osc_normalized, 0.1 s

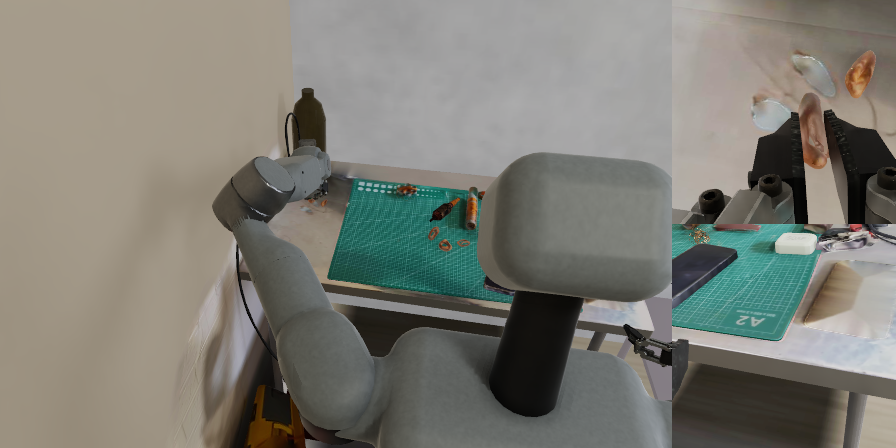R 415 -332 124, 92 27 -30, 27 -96 -4, 100. L 806 431 56, 63 14 -77, 22 -98 0, 10. Camera -388 139 908, 78 14 -61, 19 -98 0

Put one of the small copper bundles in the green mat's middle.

[0.000, 0.000, 0.000, 0.000, 0.000, 0.000, -1.00, 0.005, -0.005, 0.008, 0.001, -0.005, -0.003, 1.00]
